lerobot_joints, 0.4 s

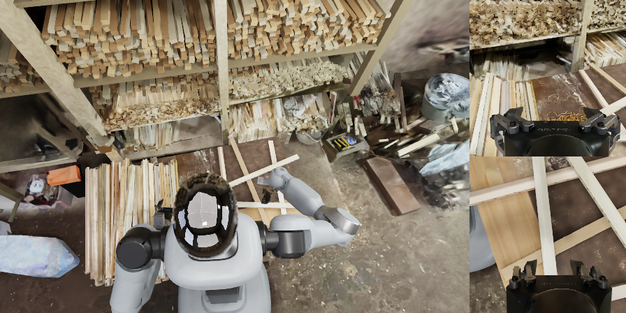R joints -50 42 -20 93 -17 -37 -57, 349 -240 121, 4 17 -99, 98 -19 1, 57. L joints 121 -74 -31 -125 -14 16 -3, 315 225 267, 83 -11 -55, -13 -99 1, 102. Camera -174 -48 1597, 47 -3 -88, -6 -100 0
{"right_j1.pos": -49.9, "right_j2.pos": 42.2, "right_j3.pos": -19.8, "right_j4.pos": 92.6, "right_j5.pos": -16.7, "right_j6.pos": -36.6, "right_j7.pos": -57.4, "right_grip.pos": 56, "left_j1.pos": 121.1, "left_j2.pos": -73.8, "left_j3.pos": -31.4, "left_j4.pos": -124.9, "left_j5.pos": -13.7, "left_j6.pos": 15.6, "left_j7.pos": -3.5, "left_grip.pos": 100}

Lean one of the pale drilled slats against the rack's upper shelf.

{"right_j1.pos": -47.8, "right_j2.pos": 47.9, "right_j3.pos": -26.4, "right_j4.pos": 85.3, "right_j5.pos": -22.7, "right_j6.pos": -33.5, "right_j7.pos": -56.4, "right_grip.pos": 55, "left_j1.pos": 121.1, "left_j2.pos": -73.8, "left_j3.pos": -31.4, "left_j4.pos": -124.9, "left_j5.pos": -13.7, "left_j6.pos": 15.6, "left_j7.pos": -3.5, "left_grip.pos": 100}
